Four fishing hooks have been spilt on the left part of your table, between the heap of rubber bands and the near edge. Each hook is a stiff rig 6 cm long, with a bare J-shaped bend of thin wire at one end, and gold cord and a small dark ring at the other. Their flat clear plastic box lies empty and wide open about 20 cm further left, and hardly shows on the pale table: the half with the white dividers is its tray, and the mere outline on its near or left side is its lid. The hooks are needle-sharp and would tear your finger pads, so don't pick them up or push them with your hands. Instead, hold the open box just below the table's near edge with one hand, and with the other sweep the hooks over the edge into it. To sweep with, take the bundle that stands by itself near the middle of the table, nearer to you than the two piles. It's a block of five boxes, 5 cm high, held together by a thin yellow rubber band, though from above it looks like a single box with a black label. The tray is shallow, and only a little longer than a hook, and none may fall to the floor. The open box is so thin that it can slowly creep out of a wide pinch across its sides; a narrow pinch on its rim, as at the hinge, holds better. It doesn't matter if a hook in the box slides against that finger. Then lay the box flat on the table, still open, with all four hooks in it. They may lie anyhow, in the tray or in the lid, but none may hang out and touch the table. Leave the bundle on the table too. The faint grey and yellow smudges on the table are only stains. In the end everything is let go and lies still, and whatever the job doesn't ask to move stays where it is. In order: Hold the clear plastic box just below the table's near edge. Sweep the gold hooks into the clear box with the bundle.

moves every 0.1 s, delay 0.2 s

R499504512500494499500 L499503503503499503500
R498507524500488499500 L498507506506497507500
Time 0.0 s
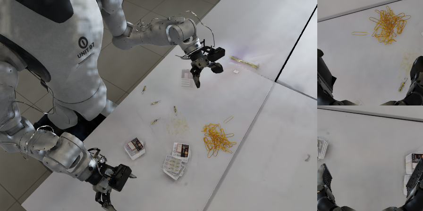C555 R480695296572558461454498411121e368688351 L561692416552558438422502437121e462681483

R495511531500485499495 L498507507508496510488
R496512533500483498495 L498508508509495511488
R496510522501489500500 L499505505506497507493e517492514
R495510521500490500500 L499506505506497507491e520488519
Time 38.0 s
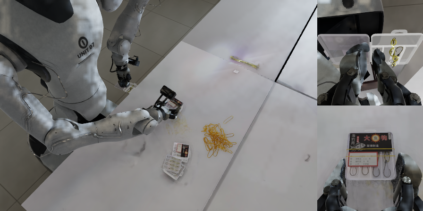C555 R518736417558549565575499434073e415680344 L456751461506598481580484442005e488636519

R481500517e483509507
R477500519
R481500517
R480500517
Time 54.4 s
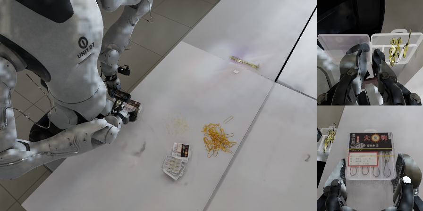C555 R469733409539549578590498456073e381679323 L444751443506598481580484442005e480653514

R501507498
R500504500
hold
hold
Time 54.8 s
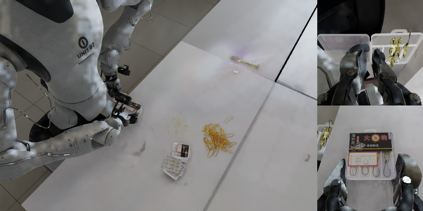C555 R470736408540549578589498455073e381679323 L444751443506598481580484442005e480653514

hold
hold
R500500500500500500520 L497497504
R500500500500500500520 L494494508
R500500500500500500516 L495486511501500502496
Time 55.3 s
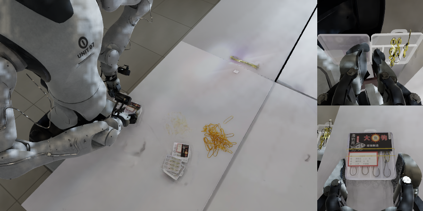C555 R470736408540549578589498455074e381680323 L444751443506598481580483442005e480652515

L499480510503500505496
R500489500 L503477509503500505496
R500478500 L508475505502500504496
R502472497 L514479502502500504496
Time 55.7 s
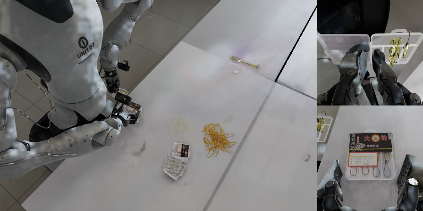C555 R469734409539549578590499456091e380679323 L443744448501599484581490442005e483646517

R502472495 L521483497501500502496
R502472490 L529490490500500501496
R501474484 L532495487
R501479474 L536498484500500499496
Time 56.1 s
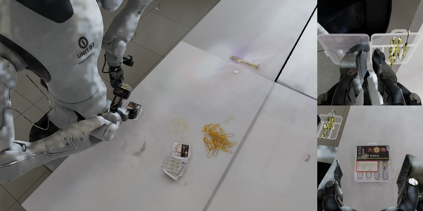C555 R469723408539548578590499456091e379677320 L450738449495599488581497441005e488639518

R500483469 L535499486
R500487467 L536499485500500500496
R500488469 L535499486
R501493481 L537499486
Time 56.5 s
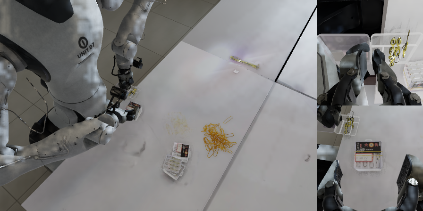C555 R468715399539548578590499456091e377673315 L462738443493599489581499441005e492637516

R502497492 L535499487500500500496
R501499498 L535499487
R501500498 L533499486500500500496
R501500498 L522499490e500506497
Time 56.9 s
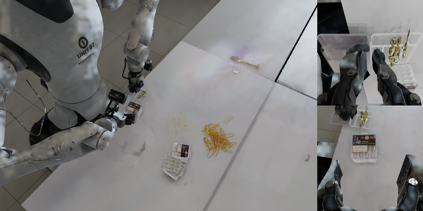C555 R468713394540549578590499456091e375671312 L476737439492599490581500441005e494637514

R501500498 L518500492e498507498
R500500498e502495494 L514501495
R500500498e503494494 L514501495501499500496
L512500494
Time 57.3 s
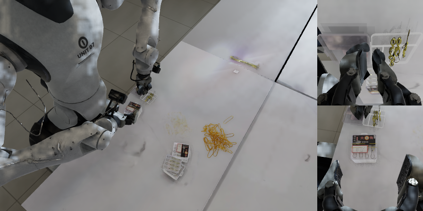C555 R469713394540549578589498455091e375670312 L483737436492599490581501441005e495639513

L508503495
L504506498
L502507498
L501507499
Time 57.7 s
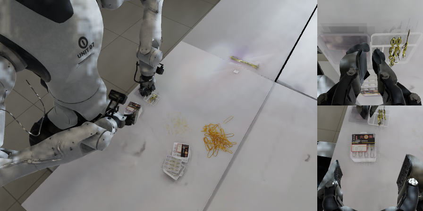C555 R469713394540549578589498455091e376669311 L487738434492599491581501441005e495641512

L500505499
L500504500
L499504499
L499503500
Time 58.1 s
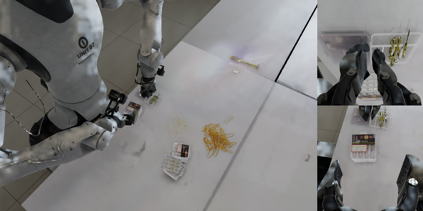C555 R469713394540549578589498455091e376669310 L488741434492599491581501441005e495642511

Re502497496 L498501500
Re502497496
hold
hold
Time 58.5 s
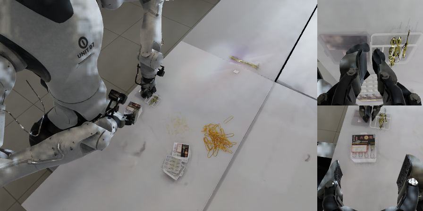C555 R469713394540549578589498455091e376669310 L488741434492599491581501441005e495642511

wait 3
L499501500
hold
L499501500500500501514
L500501500500500501509
L501501500500500500506
hold
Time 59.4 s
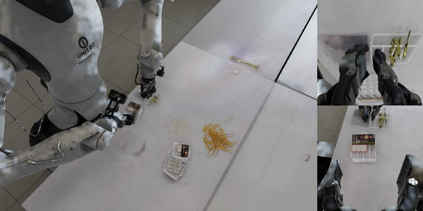C555 R468713394540549578589498455091e376668310 L487741434492599491581501441013e495642511

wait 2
L501493500
L501485500
L503479499
L505478499
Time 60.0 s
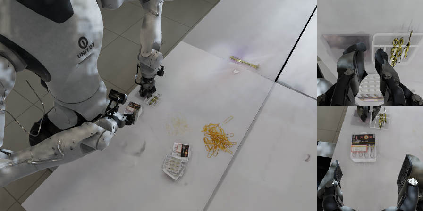C555 R468713394540549578589498455091e376668310 L487739435491599491581502441013e495641512

L509471501
L513464503
L515464504
L513468504
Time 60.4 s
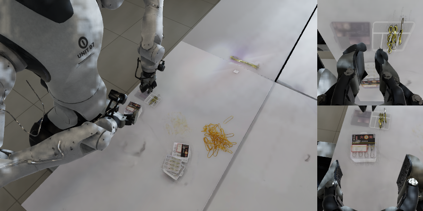C555 R468713394540549578589498455091e376668310 L489728436490599491581503442013e497633514

L507481501
L504492498
L501498498
L501498499
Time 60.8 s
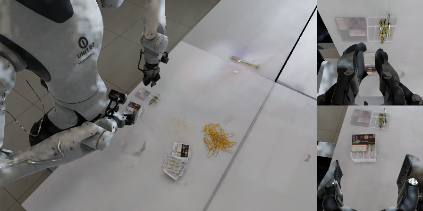C555 R468713394540549578589498455091e376668310 L492721437491599491581502442013e497625515

L501498499
L501498499
hold
hold
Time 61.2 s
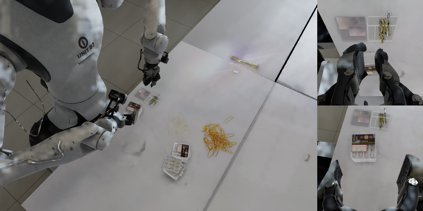C555 R468713394540549578589498455091e376668310 L492721437492599491581501441013e497625515

hold
hold
hold
hold
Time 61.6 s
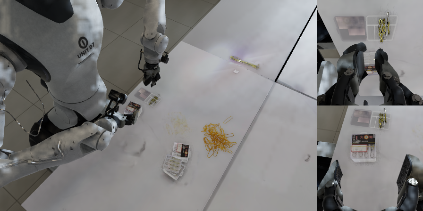C555 R468713394540549578589498455091e376668310 L492720437492599491581501441013e498625515

hold
hold
hold
hold
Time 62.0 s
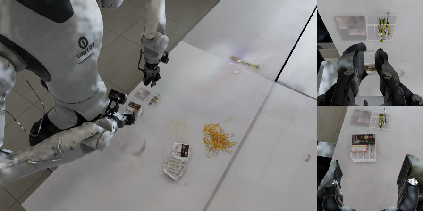C555 R468713394540549578589498455091e376668310 L492720437492599491581501441013e498625515

done
